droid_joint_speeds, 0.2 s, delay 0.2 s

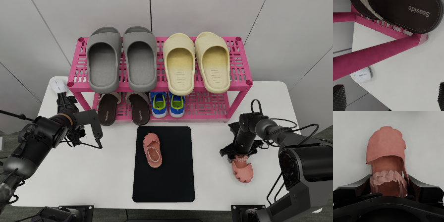R joints 5 104 -47 -2 54 -7, 221 -294 53, -25 -6 -97, -24 97 0, 59. L joints -14 70 -49 21 40 51, 314 286 240, 60 11 -79, -76 -20 -61, 80. Camera 2 -3 866, 46 -1 -89, 0 -100 1

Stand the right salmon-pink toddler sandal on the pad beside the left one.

[0.27, -0.08, 0.14, -0.11, -0.15, -0.37, 0.80, 0.00, 0.00, 0.00, 0.00, 0.00, 0.00, 0.19]
